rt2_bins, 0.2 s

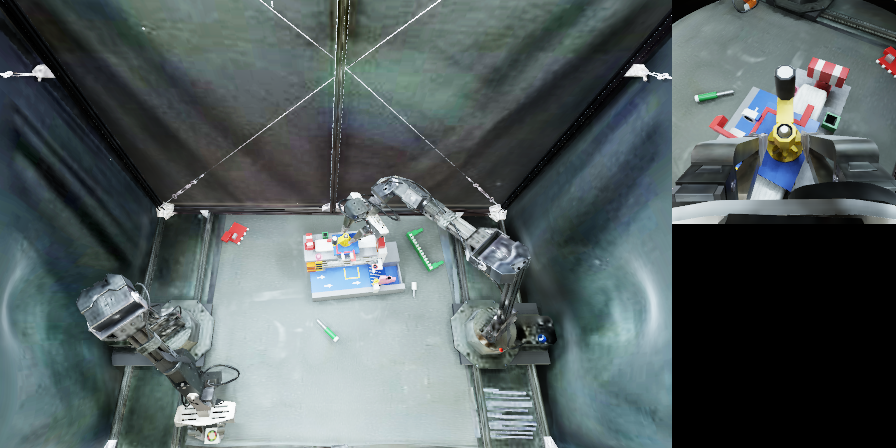R 249 -39 198, -39 59 -71, 85 53 -2, 28. L -271 331 20, -49 -3 -87, -6 100 0, 37. Camera -204 28 1219, 43 -3 -90, -1 -100 3

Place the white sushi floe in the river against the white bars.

0 134 118 140 128 128 129 133 132 129 138 128 128 128 255
